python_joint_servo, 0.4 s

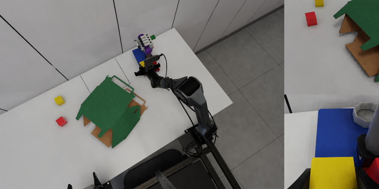R joints 13 127 -63 35 -29 -21, 530 -258 54, 84 -10 -54, -13 -99 0, 40. L joints 1 -1 -30 -4 67 6, 102 291 247, 84 -7 -54, -10 -99 -3, 100. Camera 79 19 1038, 27 -16 -95, -51 -86 0
right.servo_j([0.225, 2.214, -1.103, 0.604, -0.502, -0.362])
right.gripper.move(0.040)
left.servo_j([0.010, -0.016, -0.521, -0.064, 1.166, 0.101])
left.gripper.move(0.100)

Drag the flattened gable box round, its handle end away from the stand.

right.servo_j([0.247, 2.126, -0.998, 0.630, -0.521, -0.362])
right.gripper.move(0.055)
